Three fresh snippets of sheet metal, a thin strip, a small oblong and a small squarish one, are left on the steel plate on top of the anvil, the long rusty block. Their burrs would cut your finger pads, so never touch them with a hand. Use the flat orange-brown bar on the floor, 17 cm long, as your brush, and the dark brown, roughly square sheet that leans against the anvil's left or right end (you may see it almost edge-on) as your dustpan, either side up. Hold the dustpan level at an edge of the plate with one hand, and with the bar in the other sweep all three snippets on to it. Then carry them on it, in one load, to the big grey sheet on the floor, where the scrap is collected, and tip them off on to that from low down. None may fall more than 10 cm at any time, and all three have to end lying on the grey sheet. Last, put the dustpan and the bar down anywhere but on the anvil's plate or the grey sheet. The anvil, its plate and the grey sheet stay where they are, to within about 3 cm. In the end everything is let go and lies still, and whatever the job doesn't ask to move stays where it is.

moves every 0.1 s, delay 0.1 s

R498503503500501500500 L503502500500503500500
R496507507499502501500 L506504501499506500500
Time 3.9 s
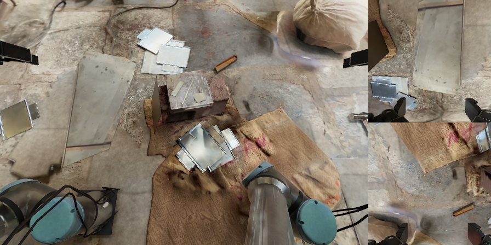C568 R612585326503587549400504500087 L396585329501587550400500502087

R491516517498504501500 L515508502498515500500
R487524526496507502500 L522513503497522500500
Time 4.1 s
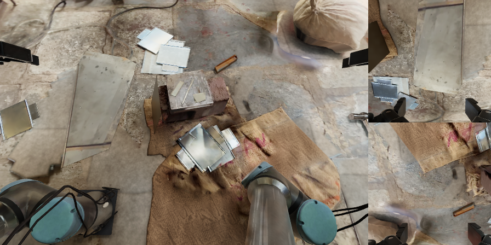C568 R611585326504587549400503501087 L397585329503587549400500505087

R480537538494510503500 L534520504495533500492
R474546549493513504500 L543525505494542500492
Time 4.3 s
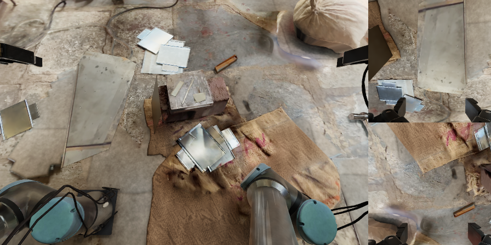C568 R609589330504588547400503504087 L400587329508588547401501515087

R469555557492515505500 L551530505492550500487
R466560563492517505500 L556533506492555500487
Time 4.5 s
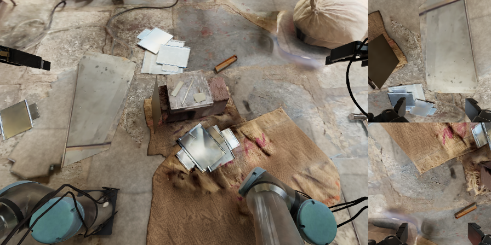C568 R606594336505590544401501510087 L406590330516589543406501533082

R463564566491518505495 L559534506491558499487
R462565568491518505495 L560534506491560499490
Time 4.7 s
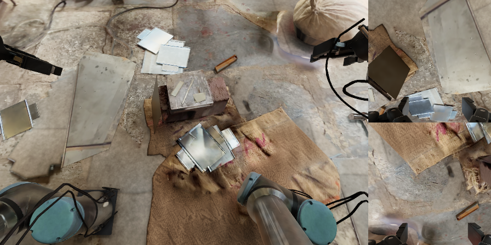C568 R603601343506591541401499517087 L412594331525591534416502554076

R461566569491519505493 L560534506491560499488
R461566570491519505490 L560534505491561499490
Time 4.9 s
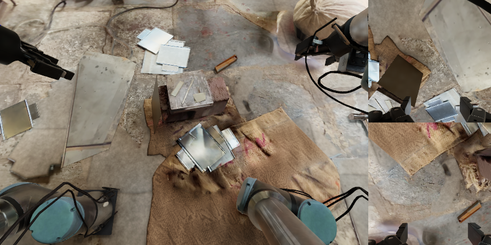C568 R598609351507593536403498525085 L420598331532592523432505573071

R461566570491519505494 L561534505491561499488
R461566569490519505500 L561534505491561498490
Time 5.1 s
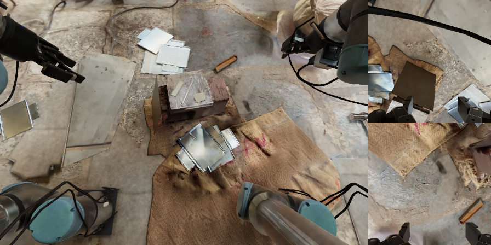C568 R593617360508594532405497532081 L427602332537592511453508588066

R461566569490518505500 L561535505491561498488
R461567569490518505500 L561535505491561498490
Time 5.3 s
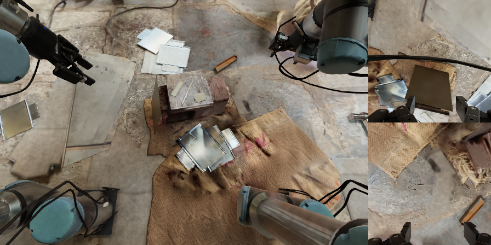C568 R589625368508596528408496540078 L434607333538592498476512596061

R461567569490518506500 L560535505491561499488
R461567569491519506500 L560535505491561499490
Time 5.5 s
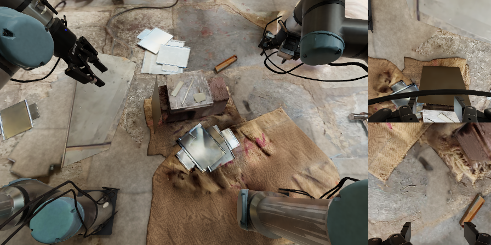C568 R583635378507597522413496549079 L443612334535592482508517598055

R462567569491519506495 L560535505491561499489
R462567569491519505495 L560535505491561499490
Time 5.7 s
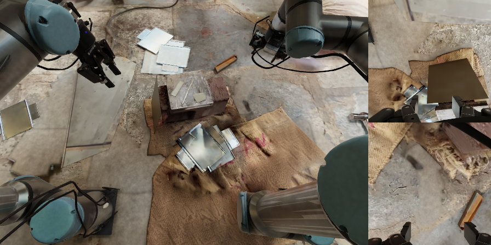C568 R580640385507598519416495554079 L448615334531591473526519595051

R462567569490519505494 L559535506491561499488
R461567569490519505490 L559535506491561500490
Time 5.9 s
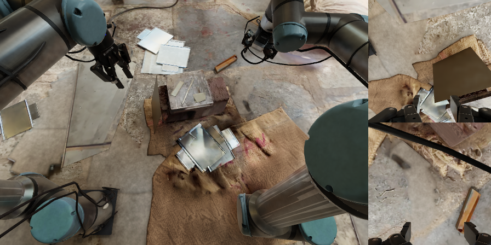C568 R575648393506599514421496561077 L455619335523590463549522584046

R462567568490518505495 L557535506491560500488
R462566567490518506500 L556534506491559500490
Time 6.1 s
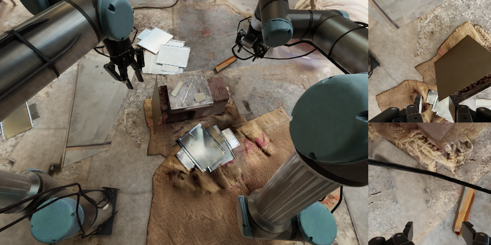C568 R570658403504600509427497568072 L464624336510588453573526564040

R466559560491516505500 L550531506491553500491
R469553553492514505500 L545527505492548500492
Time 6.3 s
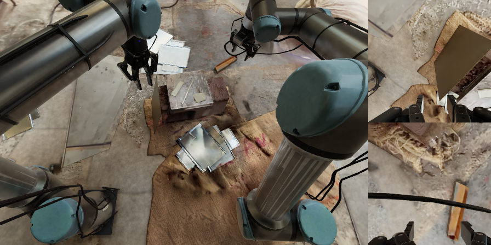C568 R566664409503600506431498572070 L469627337501587450583527549036

R476542541494511503500 L535521504494537500494
R481532531496509503500 L527516503495528500500
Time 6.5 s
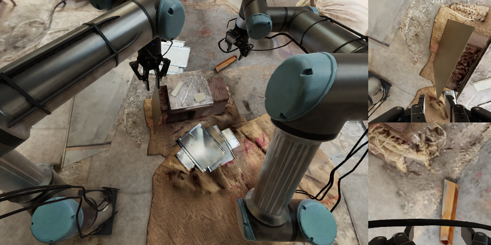C568 R563670415501600502435499576071 L474630337491585448591528531033

R488521520497506502500 L517511502497518500500
R492513512498503501500 L511507502498511500500
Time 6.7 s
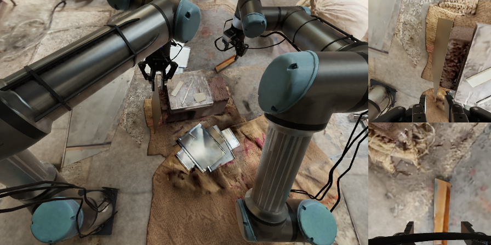C568 R561673419501600501438500578071 L477632338486584448593529521031

R496508506 L506504501499506500500
R497505503 L503502501500503500500
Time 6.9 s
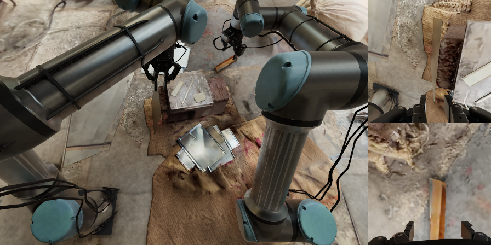C568 R560674420500600500439500579071 L478633338484584448594529517030

R498503501
R499502501
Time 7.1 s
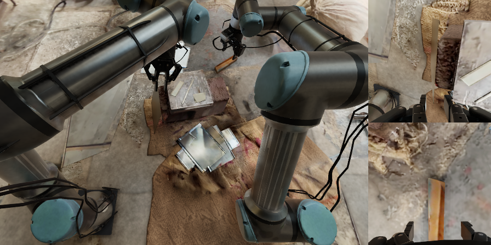C568 R560675420500600500439500579071 L478633338483584448594529516030

hold
hold
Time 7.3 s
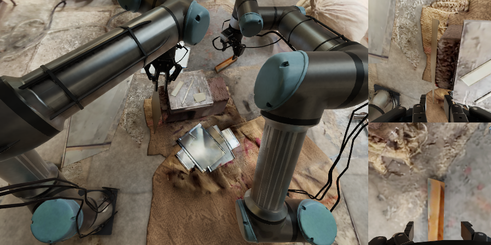C568 R560675420500600500439500579071 L478633338483584448594529516030

hold
hold
